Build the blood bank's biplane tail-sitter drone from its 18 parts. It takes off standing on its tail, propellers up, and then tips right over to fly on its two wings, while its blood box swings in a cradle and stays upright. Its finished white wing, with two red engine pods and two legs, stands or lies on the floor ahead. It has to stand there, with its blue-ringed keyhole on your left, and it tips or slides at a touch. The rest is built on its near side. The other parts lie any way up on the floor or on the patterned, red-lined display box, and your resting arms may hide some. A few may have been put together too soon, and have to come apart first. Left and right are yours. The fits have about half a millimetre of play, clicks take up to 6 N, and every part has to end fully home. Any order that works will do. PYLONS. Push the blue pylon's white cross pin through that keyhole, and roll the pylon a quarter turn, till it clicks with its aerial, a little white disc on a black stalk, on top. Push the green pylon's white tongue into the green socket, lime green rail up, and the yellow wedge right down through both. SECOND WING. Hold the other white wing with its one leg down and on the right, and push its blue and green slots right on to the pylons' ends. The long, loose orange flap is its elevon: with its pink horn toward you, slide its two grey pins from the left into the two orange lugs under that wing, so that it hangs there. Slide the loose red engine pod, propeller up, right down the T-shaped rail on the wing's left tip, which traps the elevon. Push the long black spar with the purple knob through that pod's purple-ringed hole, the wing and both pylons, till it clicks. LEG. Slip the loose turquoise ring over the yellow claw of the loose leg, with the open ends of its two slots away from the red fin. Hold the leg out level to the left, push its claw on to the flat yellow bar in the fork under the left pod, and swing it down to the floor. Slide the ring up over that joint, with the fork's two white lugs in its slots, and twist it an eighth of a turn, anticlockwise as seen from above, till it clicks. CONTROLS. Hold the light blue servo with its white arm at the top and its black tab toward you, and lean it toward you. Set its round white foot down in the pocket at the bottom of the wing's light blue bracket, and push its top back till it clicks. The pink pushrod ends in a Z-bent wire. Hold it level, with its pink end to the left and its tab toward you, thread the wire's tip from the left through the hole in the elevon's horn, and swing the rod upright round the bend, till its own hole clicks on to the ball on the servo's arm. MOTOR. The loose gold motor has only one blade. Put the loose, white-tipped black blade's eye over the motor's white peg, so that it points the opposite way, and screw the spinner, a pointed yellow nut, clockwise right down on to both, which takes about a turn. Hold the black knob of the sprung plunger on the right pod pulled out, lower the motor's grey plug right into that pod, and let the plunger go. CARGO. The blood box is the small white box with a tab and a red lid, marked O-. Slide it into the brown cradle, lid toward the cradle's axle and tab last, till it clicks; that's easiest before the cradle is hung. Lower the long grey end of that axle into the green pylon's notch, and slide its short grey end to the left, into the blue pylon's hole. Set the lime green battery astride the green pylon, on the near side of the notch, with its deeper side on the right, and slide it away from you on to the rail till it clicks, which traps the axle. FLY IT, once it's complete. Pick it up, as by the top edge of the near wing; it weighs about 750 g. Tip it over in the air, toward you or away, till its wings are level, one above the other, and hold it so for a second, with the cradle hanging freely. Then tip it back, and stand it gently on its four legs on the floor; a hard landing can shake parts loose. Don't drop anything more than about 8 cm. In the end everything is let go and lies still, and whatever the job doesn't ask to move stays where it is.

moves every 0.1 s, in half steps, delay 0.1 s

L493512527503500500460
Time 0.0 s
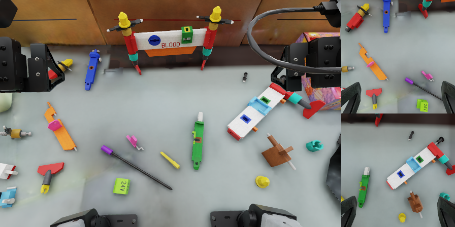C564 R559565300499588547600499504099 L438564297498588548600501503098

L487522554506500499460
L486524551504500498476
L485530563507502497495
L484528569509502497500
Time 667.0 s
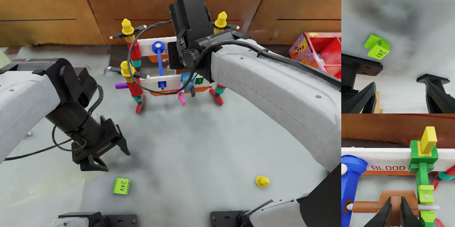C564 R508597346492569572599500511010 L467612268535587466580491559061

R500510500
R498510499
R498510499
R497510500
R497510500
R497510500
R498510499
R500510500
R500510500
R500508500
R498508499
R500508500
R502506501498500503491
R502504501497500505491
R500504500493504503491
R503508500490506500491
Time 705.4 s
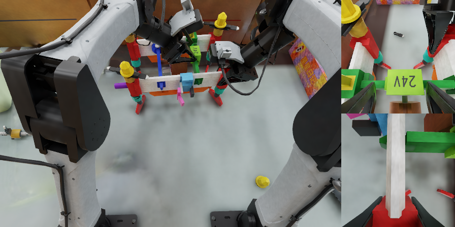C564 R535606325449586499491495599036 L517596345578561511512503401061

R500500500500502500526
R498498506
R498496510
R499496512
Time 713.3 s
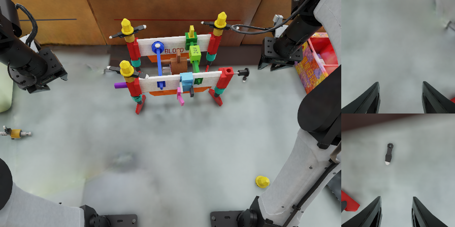C564 R577612345501599515598502480038 L415604322487596524579495562052

R494536533512536494500 L432518465501444516500
R491540538513526495500 L432520465500444517500
R485550539511514495500 L433526463500446517500
R479566534508508496500 L431528466502446518500
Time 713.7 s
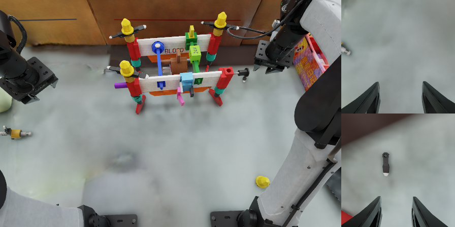C564 R577618348506598517593501463038 L406608316475595518559500581052

R477562530505504496500 L430532464502446518500
R477550526505502496500 L430532461503446519500
R486524524507500497500 L433534460502446521500
R493508517507500497500 L435536457502446521500
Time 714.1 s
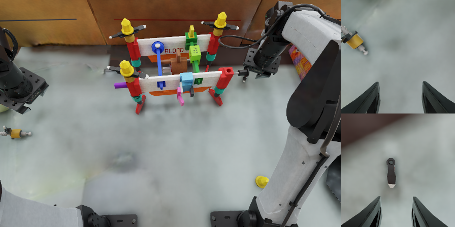C564 R574628351507598517592501461038 L396613310465593511536502593052

R496502509 L436534455502446521500
R495502507 L439534455502448521500
R495502504 L454528465500462517500
R495500504 L463528469499468516500
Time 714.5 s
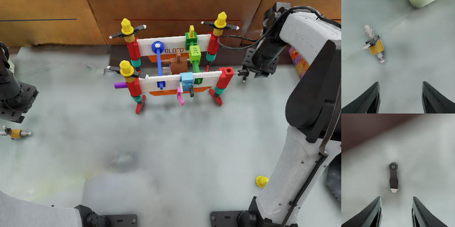C564 R574629352507598519592501461038 L387616304455589504511501599052

R496500502 L469528471496472512500
R496500502 L470530469495472511500
L473530469495476511500
L479530473491480509500
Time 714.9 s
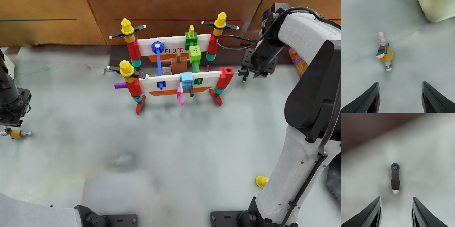C564 R573629353507598519592501461038 L383618301450586500497498600052

L484528474493484507500
L483524479493484507500
L484526474493484507500
L484526474491484506500
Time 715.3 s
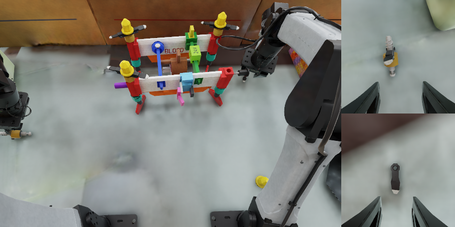C564 R573629353508598519592500461038 L381619298447585498489496599052

L487526476491488503500
L489524480491492503500
L494524484489494502500
L498522486489496502500
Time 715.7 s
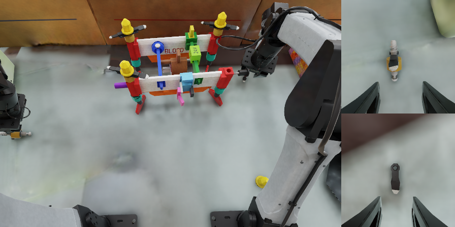C564 R573629353508598519592500461038 L379620297445584496484495599052

L498522486490498500500
L499522487488498499500
L499522487488498499500
L499518487490498500500
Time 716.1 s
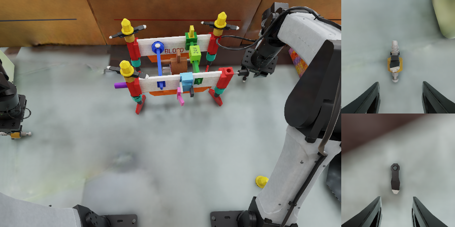C564 R573629353508598519592500461038 L379621296445583494484496599052

L501510491493500500500
L502502494
hold
hold
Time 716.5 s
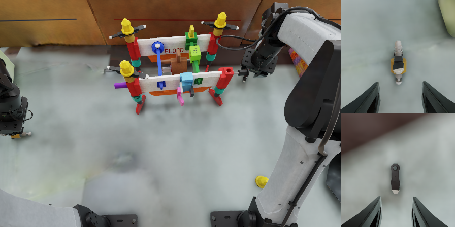C564 R573629353508598519592500461038 L379622295445583492483499599052

hold
R499512502 L492514497
R495526504 L483528496
R498538506 L477540494
R498548506 L473544496
R500550507 L471538504
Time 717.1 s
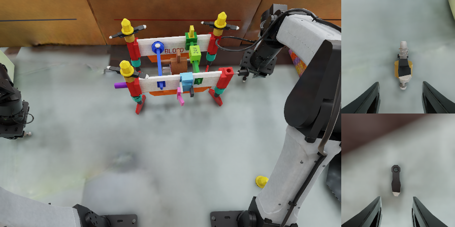C564 R573631353508598520592501461038 L377627293446583489482501598052

R500550507 L473530508504504501500
R501542506500498500500 L476524510504506501500
R501532506 L485514511504506501500
R500524503 L489514512506506499500
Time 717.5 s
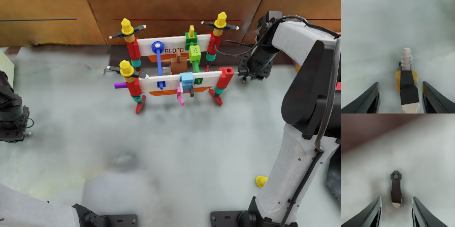C564 R573636354508598520592501461038 L373632292445583488482502598052

R500518503 L489514512506504499500
R498518499 L489518509506504499500
R500518497 L488520506506504499500
R498518496 L488520506506504499500
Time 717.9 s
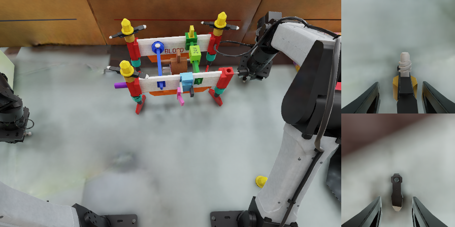C564 R573636355508597522592501461038 L372634292445583488482502598052

R498518496 L490514510506504499500
R500512497 L494510513507504497500
R500504497 L496506512505504496500
R500500500500500500486 L498504510505504496487
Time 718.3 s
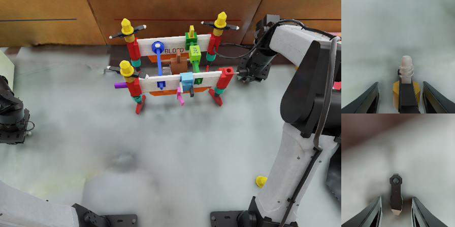C564 R573639354508598520592501461038 L370636292445582488482502598052

R500500500500500500486 L498502510505504496487
R500500500500500500493 L499500512506504499493
L498500510
L499500509
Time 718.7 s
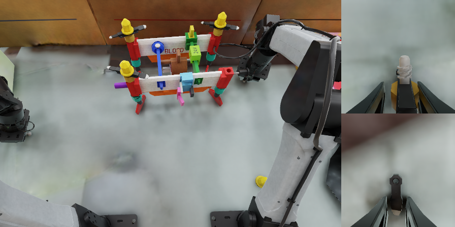C564 R573639354508598520592501461025 L370636292445583490483501599039

L499500504
R498500499500500500488 L500500503501500498488
R498500499500500500488 L500500500500500500488
R500500497500500500493 L501500498500500500494
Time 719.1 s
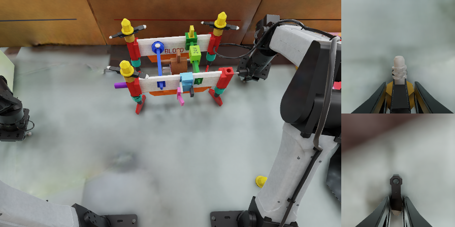C564 R573639355508598521592501461017 L370636293445583491484500599030

hold
hold
hold
R500500497498500499485 L501500498500500500472
R500500497498500499485 L501500498500500500472
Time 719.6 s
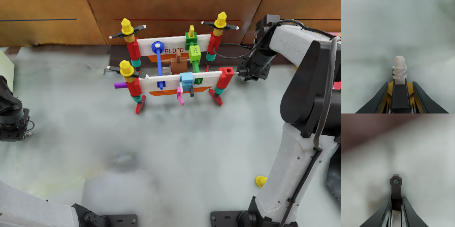C564 R573639355508598521592501461014 L370636294445583491484500599028

R500500497497500500487 L500500497500500500473
R500500497497500500487
R500500497498500499487
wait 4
R505478493 L504484501501506498490
R509456484 L508468503504512498490
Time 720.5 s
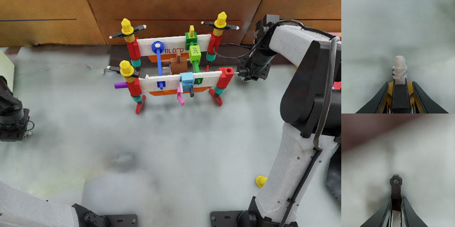C564 R573639355508597521592500461014 L370636294445583492484499599027

R515440461497494500490 L515462506508522496490
R521426439497488500490 L522456513512532496490
R520418441502486501490 L521456519514534498490
R522414440506480502490 L521460527517536497490
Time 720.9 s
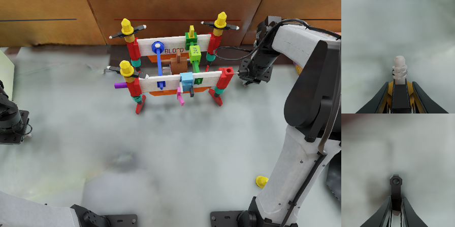C564 R573636347507599515594498465014 L373634292448585498493498600027

R520420441508472503490 L522460532518540498490
R511432446507472505490 L523464530516536499490
R506438443505466506490 L529462535518542498490
R502440438505460506490 L534460538520546499490
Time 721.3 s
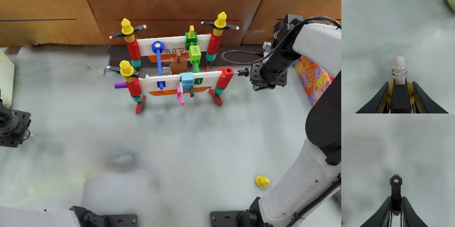C564 R576628336505599513597498475014 L378631293452587511510493599027

R500448451505468506490 L528464534519538501490
R497448452505464506490 L534462536520540502490
R494450449507460507490 L540460537523544502490
R489454439506454509490 L554460538524550500490
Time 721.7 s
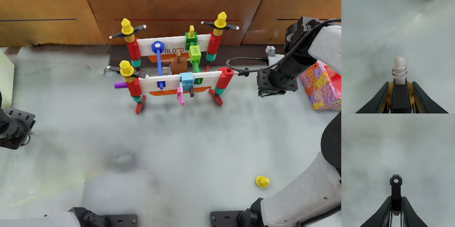C564 R576624326501599511600500492014 L384629294459588525528486595027

R489452436505452511490 L559458541526554501490
R484454443505450511490 L562458544526556501490
R478460443506448512490 L570462544526558501490
R474464443505448513490 L575462543528558502490
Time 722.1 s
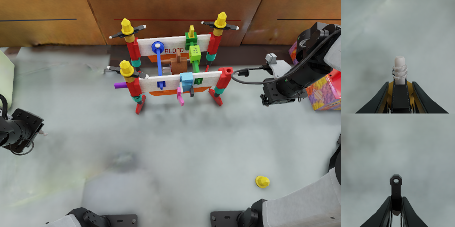C564 R574620315495599509599504514014 L394626296469586540548478585027

R473466444505448513490 L580462543529560503490
R471466451507448515490 L584462544529560503490
R469470454507448515490 L590462546529562503490
R465472456509450516490 L594462544531562505490
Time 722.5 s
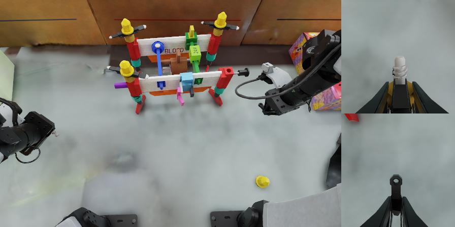C564 R571618306488599505592509538014 L406625297483583554567470568027

R464472458509450516490 L596464540532560503490
R460474460510452517490 L596464538532560503490
R460474463509452519490 L596464538534560504490
R456476465509452519490 L600464535534560504490
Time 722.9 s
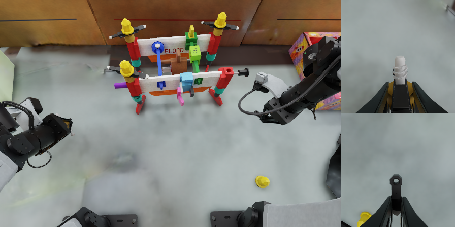C564 R566617299482598502579513559014 L420624299499577564582464545027

R454476468511450520490 L602464532535560502490
R450478470511452520490 L604464529537558504490
R449478472512452521490 L604464526538558502490
R457480482510464517490 L575464525532542503490
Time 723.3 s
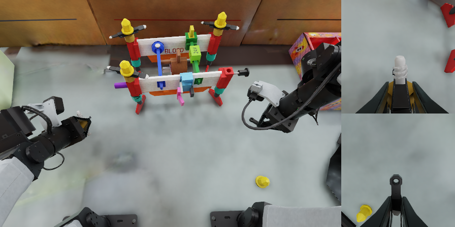C564 R562616293476597498563517576014 L435624300518570569590460518027

R455480484509466519490 L572462526532542503490
R453482484511464520490 L579464523535544502490
R459482486509472519490 L569466519530538502490
R454482485509470519490 L576468517532540500490
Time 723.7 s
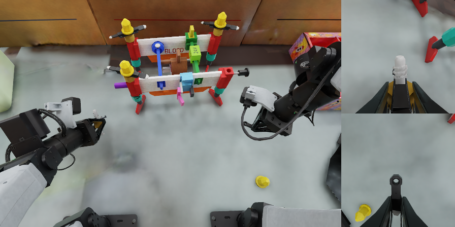C564 R557616291471596495547519586014 L447624300531564570591459497027

R451480486511466520490 L581464517533544501490
R456480486510472517490 L571464518532538500490
R453482487511470520490 L576464514532540500490
R449482489512468521490 L584466512534542500490
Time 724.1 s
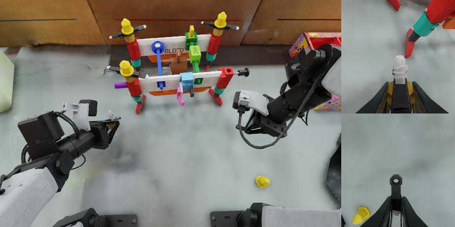C564 R553616289468594492534519592014 L456624300542559569589459481027

R455482491511474520490 L575468511530538499490
R451482493512472521490 L578470508533538498490
R447482495511470522490 L582470508536540498490
R453482494511474520490 L573470507531536497490
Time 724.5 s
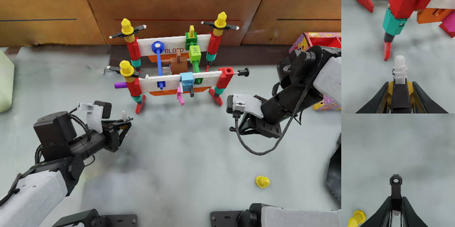C564 R548616288464593490517517597014 L467624299554553566584462461027

R449484496511472522490 L577468505532538496490
R443488497510468524490 L583464507538540495490
R451488497510474521490 L573468504533536494490
R446490501510472524490 L578468501536538494490
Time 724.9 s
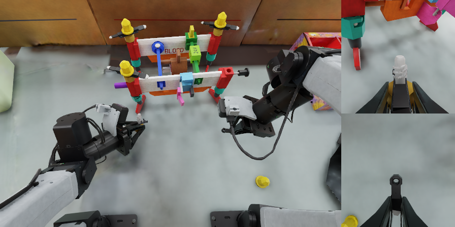C564 R542616287460591488500513599014 L479625297565547559575465445027

R445494505510472524490 L585462501541540494490
R451494504510476521490 L575464501536536494490
R454492507508480520490 L578462496537538492490
R461490507508482520490 L581460496540540491490
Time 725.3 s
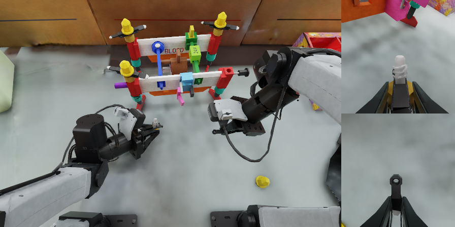C564 R536616287456589485484509598014 L489626295575541552565469431027

R467490506506486519490 L575464494537536492490
R474488506506492516490 L580466487538538490490
R483486507505498513490 L581464488541538490490
R485484504505500511490 L574464488537534489490
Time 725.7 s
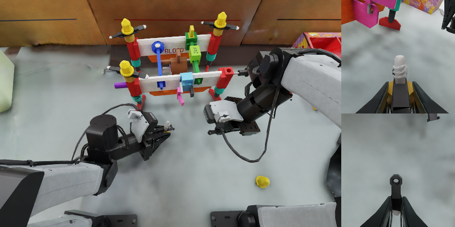C564 R533617287454587483477507597014 L499626292583535543553475419027

R485484504503502509490 L568460489537532489490
R486484502503502509490 L562456495538528488490
R489486502501502508490 L562462492535528488490
R493488503501502506490 L557464496532526488490
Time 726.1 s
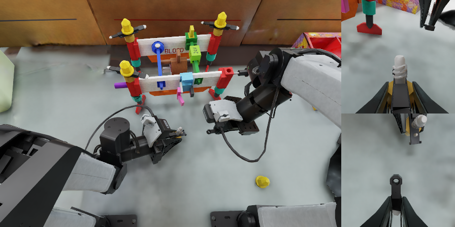C564 R532616288452586484477506597014 L507627289589531534541482410027

R496490502 L546462500530522489490
R499492502 L540462501527520489490
R502494501 L538466497524518490490
R502494501 L538470495521518490490
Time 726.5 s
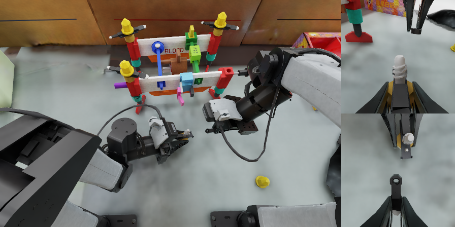C564 R531616288450585484477505597014 L512626288592526530534488407028

R503496500 L535472495519518491490
L534472497519516491490
L534474497519516491490
L529476496516514491490
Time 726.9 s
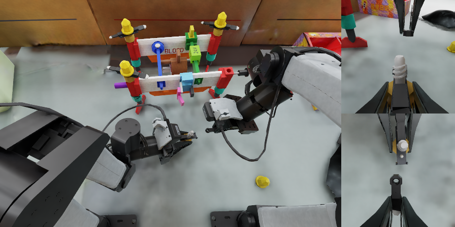C564 R531615288450585484477505597014 L515625287593525527530491405028

L526476498515512493490
L522474500515510493490
L519474501513510492490
L519474501513510492490
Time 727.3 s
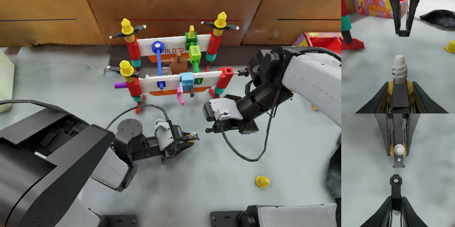C564 R531615288450585484477505597014 L516626286594524525528492404028

L518476503513510492490
L516480501509508494490
L508490499505506496490
L504496498
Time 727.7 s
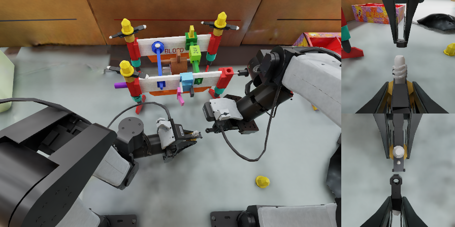C564 R531615288450585484477505597014 L518623286595520523525496403028

hold
hold
hold
hold
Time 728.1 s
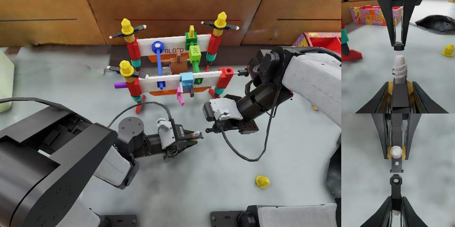C564 R531615288450585484477505597014 L518622286596519522523496403028

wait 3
R494504498
R488506496
R482508495501502498490
R479512495
R483514496
R488516499
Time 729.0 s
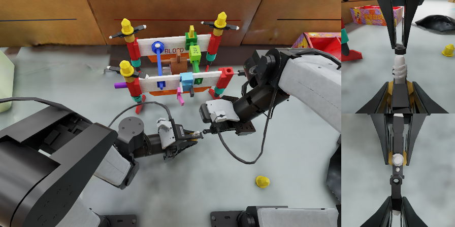C564 R529615287450585485476504597014 L518622286596519522523496403028

R490520498
R488522496
R490520498
R492514501
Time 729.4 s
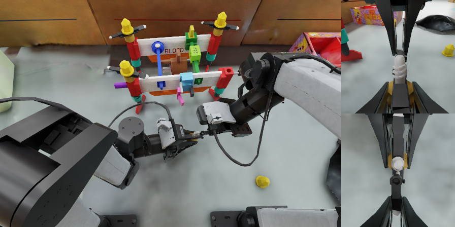C564 R528617287451586484477504597014 L518622286596519522523496403028

R494510501
R494508501
R496508499
R497508498
